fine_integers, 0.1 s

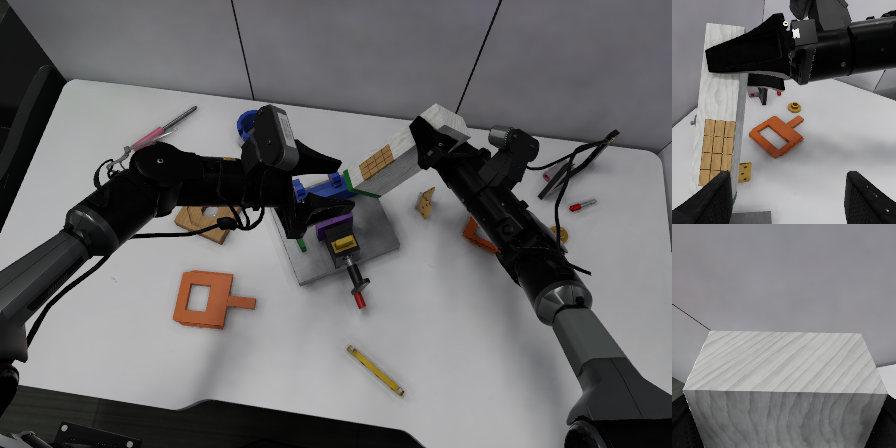R 510 -120 255, 80 56 -21, 27 -65 -71, 70. L 392 2 286, 32 -85 -41, -90 -40 14, 59. Camera 101 -46 870, 38 6 -92, 16 -99 0
51009,-11985,25529,-19453,2000,-12039,7004,39221,169,28562,18854,-11042,10910,5900

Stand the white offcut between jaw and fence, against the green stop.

48072,-10287,26835,-18589,3168,-10943,2845,39215,150,28552,18850,-11044,10908,5924
